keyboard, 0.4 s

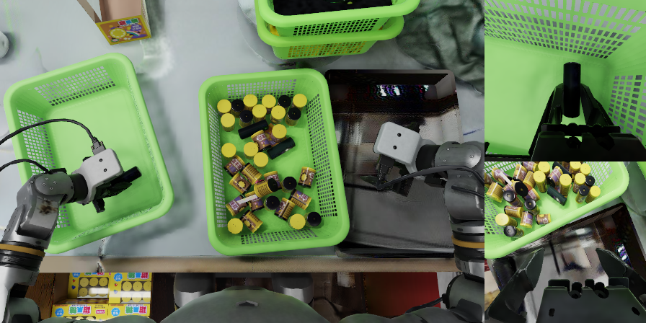R 248 583 133, -40 88 25, 39 -9 92, 82. L -236 672 104, 46 85 26, 51 -1 -86, 23. Camera 708, 1 98 21, 100 -1 0

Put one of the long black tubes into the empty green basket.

R> a10 f16 w8 k4 q13 l8 L> d2 f7 s2 z17
